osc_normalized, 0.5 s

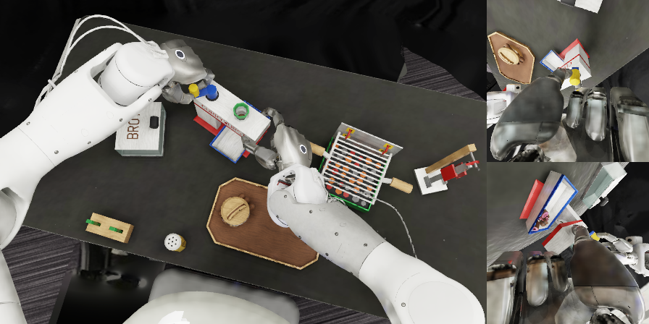R 557 106 102, 24 73 -64, -95 31 0, 59, tips -49 -67 203, -46 -140 202, -17 -80 100, 3 -81 93, 21 -87 83. L 576 255 169, 1 0 -100, 95 -31 0, 16, tips -32 90 195, -32 115 196, -12 80 100, 7 81 93, 26 87 83. Camera 251 30 972, 25 9 -96, 33 -95 0

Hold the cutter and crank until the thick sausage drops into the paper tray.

[0.010, -0.009, 0.003, -0.001, 0.002, -0.009, 0.04, 0.000, 0.000, 0.000, 0.000, 0.000, 0.000, 0.000, 0.000, 0.000, 0.000, 0.000, 0.000, 0.000, 0.000, 0.000, -0.070, -0.133, 0.000, 0.000, 0.000, 0.000, 1.00, 0.000, 0.000, 0.000, 0.000, 0.000, 0.000, 0.000, 0.000, 0.000, 0.000, 0.000, 0.000, 0.000, 0.000, 0.000]
